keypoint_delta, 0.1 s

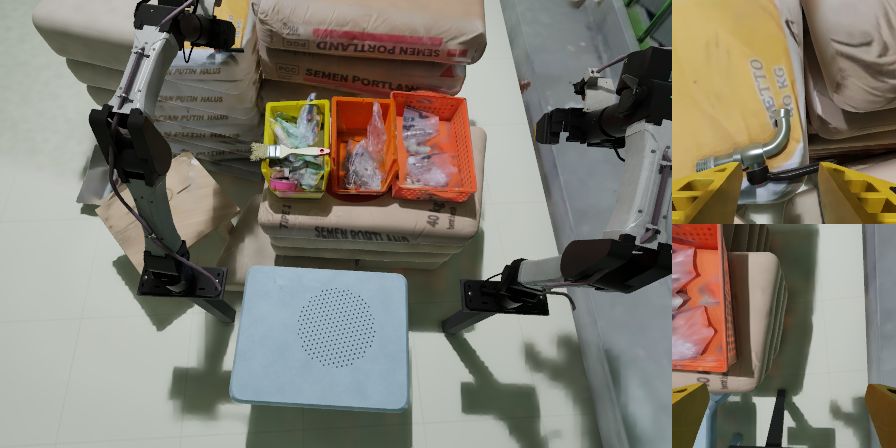R 487 660 488, -1 90 45, 100 3 -3, 94. L -274 690 800, 18 69 70, 97 0 -26, 44. Camera 954, 1 92 40, 100 -2 0

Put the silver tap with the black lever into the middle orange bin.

R500500500 L506521530489505501497506494
